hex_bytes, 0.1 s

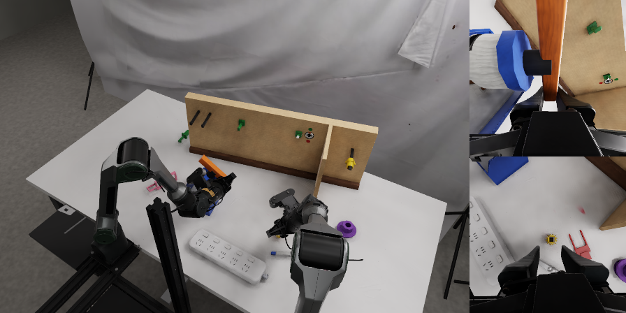R 154 936 637, -20 91 37, 89 0 46, 40. L -27 924 814, 44 40 81, 64 -77 4, 22. Camera 1018, 0 70 71, 100 0 0

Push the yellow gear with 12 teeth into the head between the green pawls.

8008008008008008009AC8578208098048006EEFFF
